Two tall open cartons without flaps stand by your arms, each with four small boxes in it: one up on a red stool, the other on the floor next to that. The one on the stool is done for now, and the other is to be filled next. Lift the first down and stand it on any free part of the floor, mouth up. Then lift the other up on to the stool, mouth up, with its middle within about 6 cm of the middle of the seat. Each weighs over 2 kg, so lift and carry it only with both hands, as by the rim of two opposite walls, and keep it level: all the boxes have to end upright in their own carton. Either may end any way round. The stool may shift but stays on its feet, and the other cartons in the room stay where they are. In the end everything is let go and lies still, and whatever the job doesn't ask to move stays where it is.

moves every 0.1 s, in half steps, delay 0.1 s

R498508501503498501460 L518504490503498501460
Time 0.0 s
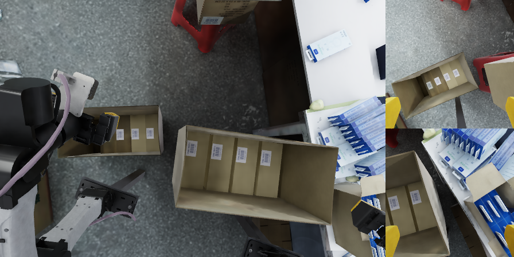C586 R616635211520587545592499462094 L448637271516588544594501465094

R496516501503494501460 L537510480504496499460
R492520503507490500476 L555512467509492499475
R487516502513488498493 L561508458512486499493
R484512501513486498500 L555506460513482498500
R483512500513486498500 L550508463513478498500
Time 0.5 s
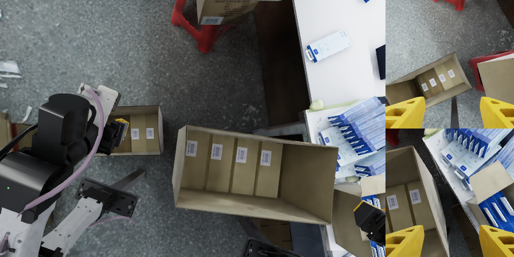C586 R615641211517587547594500465048 L461640264517587546593502462048

R485516503513484498500 L549510466514474500500
R482520502512484499500 L554510465514474500500
R485510503510486500500 L532504480513474498500
R485508503512486499500 L532504483515474497500
R486510505513486498500 L542506481515476497500
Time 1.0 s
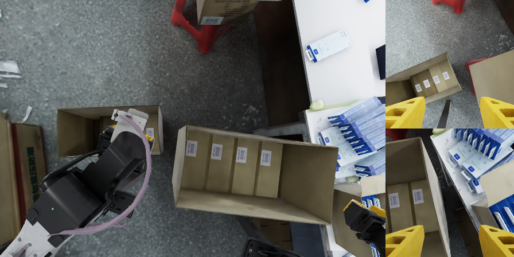C586 R614647212514585552596502472048 L473644255513585551595505468048

R483516504513484498500 L558512472515478497500
R485508503512486499500 L539510486513478498500
R487510502512486499500 L539512486513476498500
R486512505513486498500 L544512479516478499500
R485516506513484498500 L557518470516480499500
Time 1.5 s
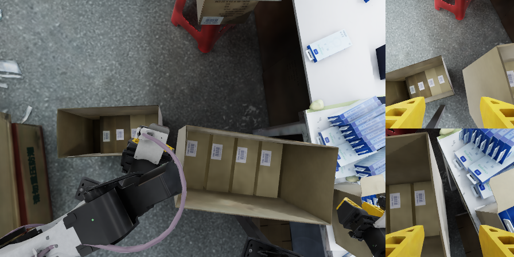C586 R612652212510582556598503478048 L486647248510582557596507474048

R486510505512486499500 L541510482515480497500
R488506504510488500500 L534506489514480495500
R488504504512488499500 L529502490515482494500
R488504504512488499500 L534502489514486495500
R489502502511490498500 L530498491513488494500
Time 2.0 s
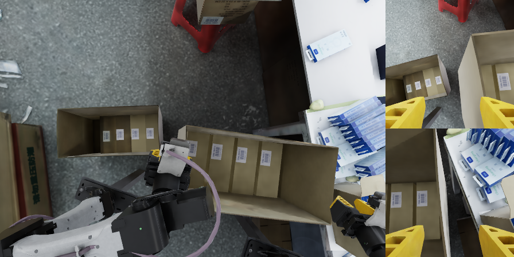C586 R610656213507580559599504484048 L495653243504579561598510481048

R491498504509490499500 L524492496513490494500
R491496504509492499500 L522488497512492492500
R493494505509492499500 L519488499510494493500
R493494505509494499500 L519488499510494493500
R495494503509494499500 L519488499508496494500
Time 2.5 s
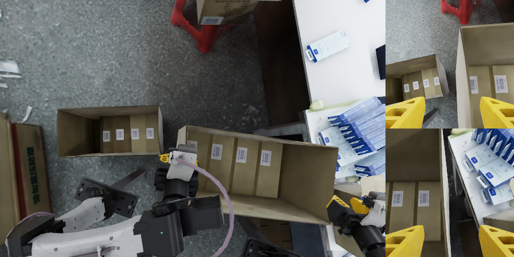C586 R610658213505579561599505487048 L498655241502577563598510485048

R494494502509494499500 L520490498508496494500
R494494502509494499500 L519488499508496494500
R495492503508494497500 L514486500508496494500
R495490503508494497500 L511482502508498494500
R495488503508496497500 L508480504508498494500
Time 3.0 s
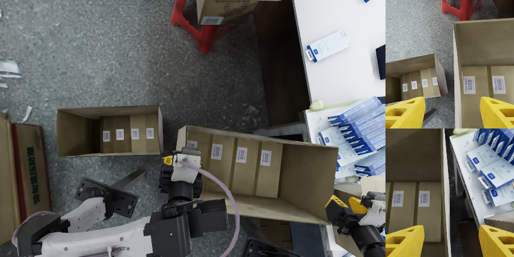C586 R609659213504579562599505488048 L500657240501577564599510487048

R495488503506496498500 L508480504507500495500
R495488503506496498500 L508480504507500495500
R497490502506496498500 L508480504507500495500
R499492503 L505484504506500498500
R498496501 L504492502
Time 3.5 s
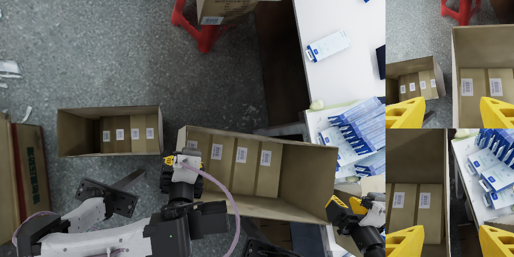C586 R609658213503577564599504490048 L501654240503575566599508488048

L504496502
hold
hold
hold
hold
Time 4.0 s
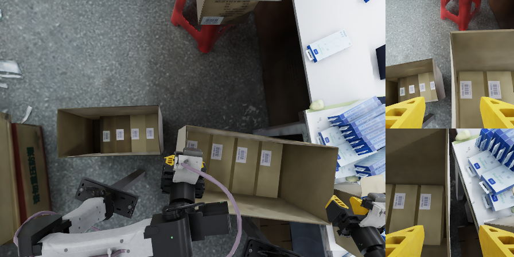C586 R609658213503576564599504490048 L501654240502574567599508488048

hold
R501522504 L497522502
R498540508 L496538505
R495536503 L492542506
R494534502 L485542506
R495528506 L485538506
R495532506 L483538507
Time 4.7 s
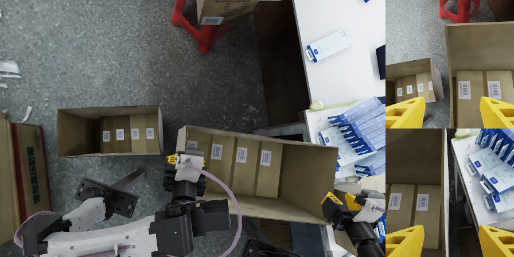C586 R609665215503576565600503491048 L502660240503574567599508487048

R495528503 L481532508
R497522502497504502500 L481526508
R498518501497504502500 L480520509
R499516503496504501500 L481520508
R499518503 L481520508
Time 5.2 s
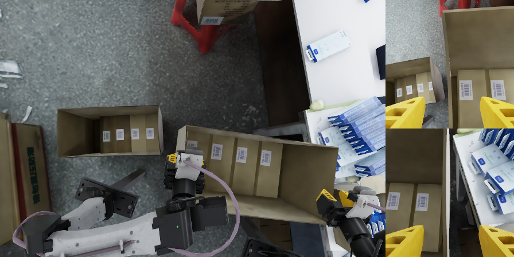C586 R609669215502576565600504492048 L502665241503574567599508487048

R499522503496504501500 L481522508
R499522503497506502500 L481520508
R500516500497506502500 L481514508
R500510500497504502500 L483508507
R500506500 L483506507
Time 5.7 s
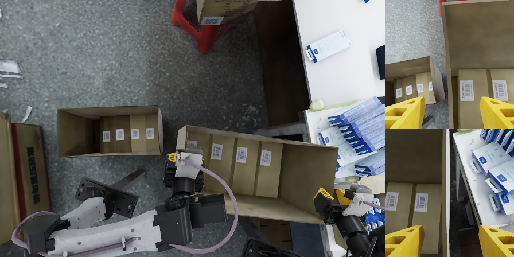C586 R608671216503576565600504491048 L502667241502574567599509487048

L483506507
L485506506
L488506504
L493504500
L497504499
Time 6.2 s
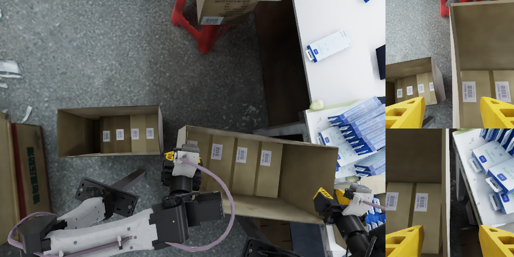C586 R608671216503576565599504490048 L500668242502574567599509487048

hold
hold
hold
hold
hold
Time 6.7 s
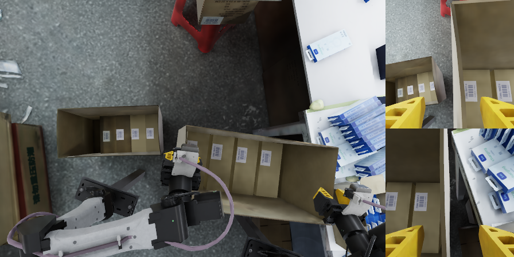C586 R608672216503576564599504490048 L500668242502574567599509487048

hold
R500500500500500500460 L500500500499500498460
R500498500500500500460 L500500500499500498460
R500498500500500500474 L499500498500500500474
R500498500500500500492 L499500498500500500493
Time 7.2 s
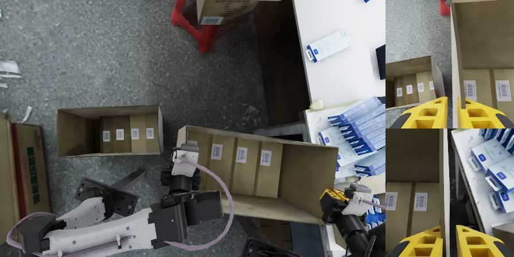C586 R609672216504577564599504490005 L500668242502575566599508487004

R498498501500500500495
R498498501500500500495
R498498501500500500495
R501472512508498497495 L501476509509498496497
R501446523518496495495 L504450519518496490497
R500416532528494491495 L502422528526494485497
R500386539535494488495 L499394537535492481497
R488354547535494488495 L490360548535492481497
R490356546535494488495 L490362548532492480497
R486330551536496489495 L486336558535494481497
R495346545538498488495 L493356553537494480497
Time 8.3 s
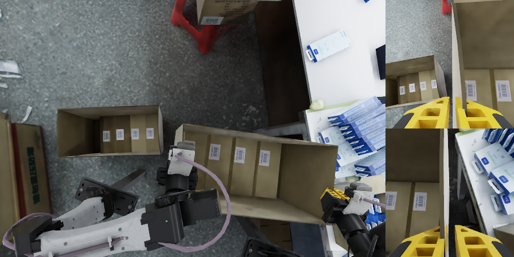C586 R606667218502577564600504491005 L497662244501575566599509488004

R500360539537498487495 L497372546537494480497
R495370552536500489496 L493378563535494481497
R490368567535502491496 L488372586532494480497
R491372562535502491496 L490376577534494482497
R492362566538504491496 L486366582535494481497
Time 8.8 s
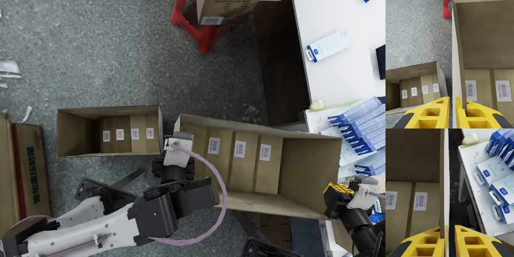C586 R604661224503577564599504491005 L495657251502575566599508487004

R497364556538502488496 L492372569537492480497
R494366569538504488496 L490374584536494478497
R491370579538506491496 L486376597536494478497
R495378567538504491496 L488382581535494481497
R494378569539504493496 L487378584535492481497
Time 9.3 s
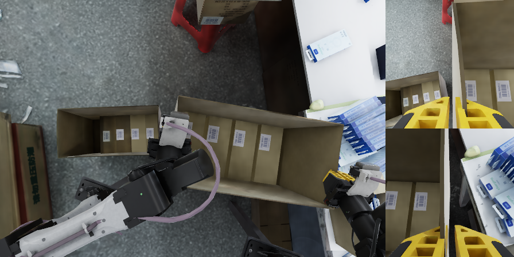C586 R602657234504576565599504489005 L493653263504575567599508485004

R499380554536506492496 L493380568534492479497
R498378567536508492496 L492378583534494479497
R498374579538510491496 L494372597534496479497
R504378565538510491496 L499374583535494481497
R504374570538510491496 L498368586537494480497
